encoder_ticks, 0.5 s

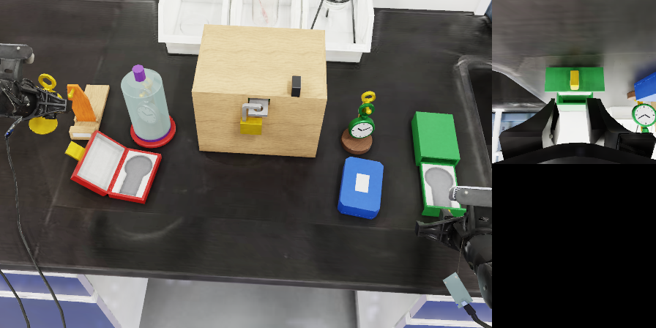R joints -9 108 -45 -19 -18 14, 447 -357 62, 79 -4 -61, 5 100 0, 25. L joints 14 133 -121 -19 51 26, 587 396 133, 58 -12 -81, 10 99 -7, 50. Camera 17 -17 816, 56 4 -82, 7 -100 0
1944,3274,1534,1836,1839,2210,25,2208,3564,668,1831,2632,2343,50

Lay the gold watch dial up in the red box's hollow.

1944,3274,1534,1836,1839,2210,25,2153,3531,658,1996,2662,2470,39
